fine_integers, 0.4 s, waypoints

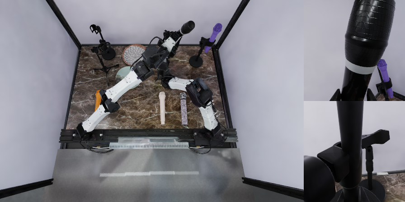R 526 -87 187, 100 -1 0, -1 -99 -11, 16. L 420 -148 450, 73 -65 23, -57 -76 -31, 35. Camera -144 -14 1034, 35 -1 -94, -1 -100 1
52581,-8714,18688,-21697,1283,-21648,1607,42036,-14773,45032,15327,-8902,22047,3528

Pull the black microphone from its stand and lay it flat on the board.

52583,-8751,18725,-21747,1331,-21653,0,40869,-14719,46494,14994,-8809,22229,0
